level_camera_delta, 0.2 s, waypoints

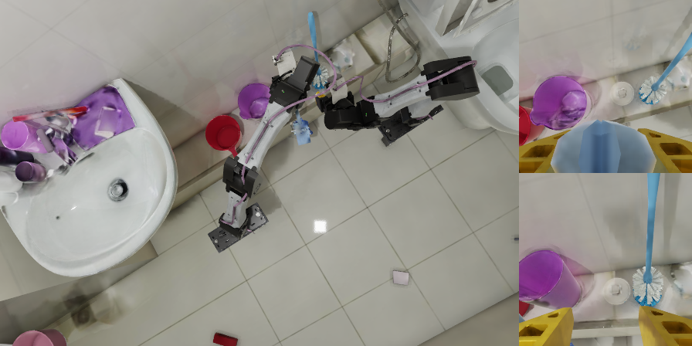R 12 1328 390, -52 49 70, 84 19 50, 43. L -106 1227 410, -21 80 56, 95 4 30, 38. Camera 1665, -16 98 9, 99 16 0

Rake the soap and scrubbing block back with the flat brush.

R506493520503500492501 L500498499500499500462
